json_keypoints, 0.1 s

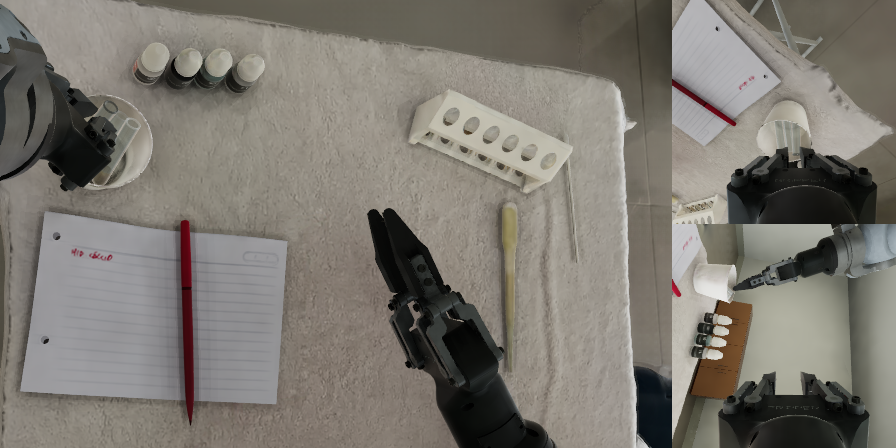R 390 -225 173, 80 60 6, -15 9 98, 29. L 452 -40 71, 28 -39 -88, 65 75 -12, 15. Camera 281 24 700, 18 -37 -91, 9 -92 39
{"right": {"points": [294.2, -296.8, 166.0, 393.5, -227.1, 149.0, 386.4, -222.5, 197.4]}, "left": {"points": [419.3, 6.2, 176.3, 463.7, -27.5, 68.6, 441.0, -53.3, 72.9]}}

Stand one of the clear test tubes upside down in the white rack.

{"right": {"points": [294.2, -296.8, 165.9, 393.4, -227.0, 149.4, 386.4, -222.5, 196.8]}, "left": {"points": [422.7, 3.5, 168.4, 467.1, -30.0, 60.7, 444.7, -55.7, 64.9]}}
